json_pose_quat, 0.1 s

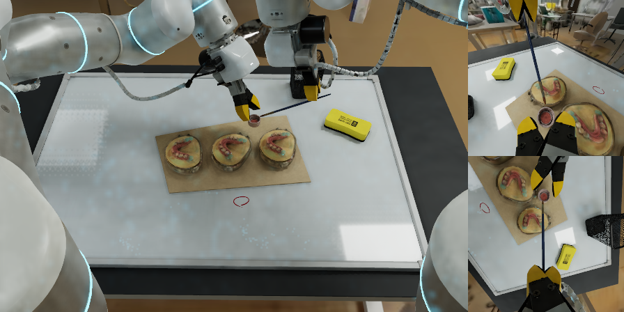R 776 -169 174, -8 -22 -97, 94 -33 0, 3. L 823 -43 74, -42 -49 -76, -76 65 0, 30. Camera 62 29 838, 64 -2 -77, -3 -100 0
{"right": {"position": [0.776, -0.169, 0.174], "rotation": [0.067, 0.810, 0.575, -0.096], "gripper": 0.003}, "left": {"position": [0.823, -0.043, 0.074], "rotation": [0.314, 0.392, -0.852, 0.145], "gripper": 0.030}}

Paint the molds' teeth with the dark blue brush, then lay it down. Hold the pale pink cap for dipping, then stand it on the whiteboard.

{"right": {"position": [0.778, -0.160, 0.163], "rotation": [0.066, 0.816, 0.565, -0.099], "gripper": 0.000}, "left": {"gripper": 0.000}}
